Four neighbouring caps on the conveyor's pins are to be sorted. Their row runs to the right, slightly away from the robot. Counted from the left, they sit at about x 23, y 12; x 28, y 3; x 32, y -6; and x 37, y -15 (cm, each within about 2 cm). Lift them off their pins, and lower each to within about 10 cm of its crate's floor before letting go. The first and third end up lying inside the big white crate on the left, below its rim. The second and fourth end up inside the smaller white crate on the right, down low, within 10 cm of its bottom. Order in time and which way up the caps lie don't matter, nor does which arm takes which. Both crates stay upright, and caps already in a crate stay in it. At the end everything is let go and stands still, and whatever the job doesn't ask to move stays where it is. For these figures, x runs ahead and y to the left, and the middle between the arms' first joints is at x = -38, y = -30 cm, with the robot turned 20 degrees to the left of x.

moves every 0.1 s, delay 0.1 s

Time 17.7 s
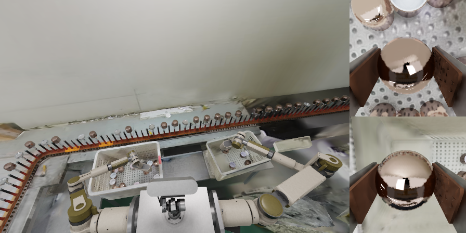C547 R589767398494597523596499526052 L420827384505598521598499480052

hold
hold
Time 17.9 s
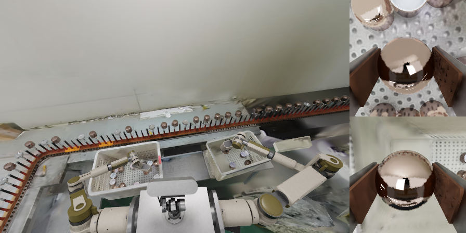C547 R589767398494597523596499526052 L420827384505598521598499480052

hold
R501511506
R504541519499501501490
R508578528498502502490
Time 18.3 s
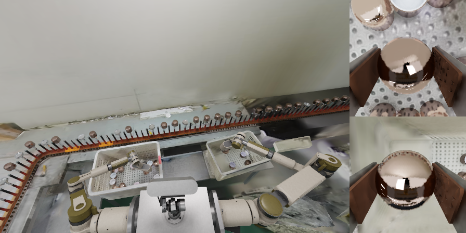C547 R590774403494597523597500526052 L420827384505598521598499480052

R513606523
R516617508497500498490
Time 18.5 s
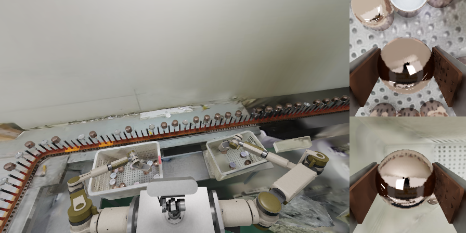C547 R593796410493597523597501525052 L420827384505598521598499480052

R515606494496499497490
R508570489497499498490
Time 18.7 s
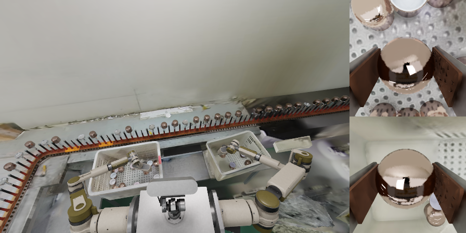C547 R597819410495598521597499526052 L420827384505598521598499480052

R502528492
R500506497
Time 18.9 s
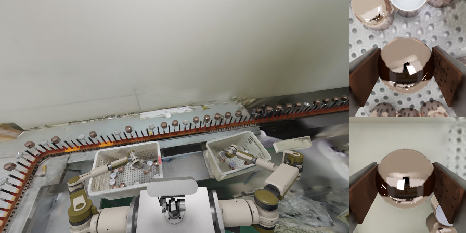C547 R598827408496598520597499526052 L420827384505598521598499480052

hold
hold
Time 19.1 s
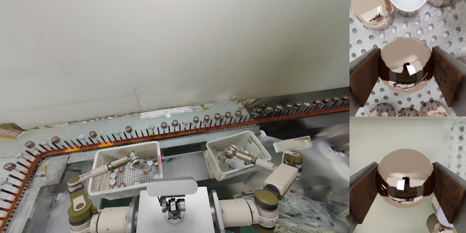C547 R598827408496598520597499526052 L420827384505598521598499480052

hold
R500506500 L501506500
R499512500 L501512500
R499514499 L501514500
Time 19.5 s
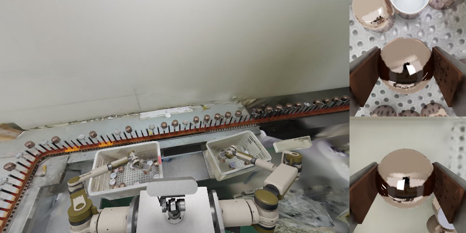C547 R597829408496598520597499526052 L420829385505598521598499480052

R499511499 L500511500
R500511499500499501490 L500511499
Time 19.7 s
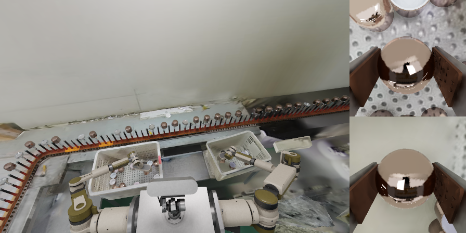C547 R597831408496598520597499526052 L420832385505598521598499481052

R499513500 L500513500
R500512499 L500512500
